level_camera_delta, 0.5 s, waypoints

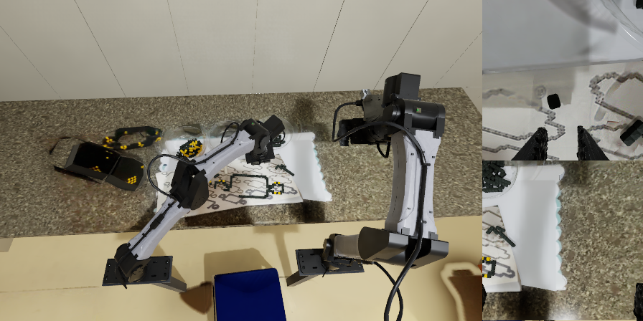R 329 569 423, -1 88 47, 100 -1 3, 94. L 83 835 499, 14 97 19, 98 -17 13, 22. Camera 873, 1 86 51, 100 -1 0

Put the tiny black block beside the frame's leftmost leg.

L497521507505496506499
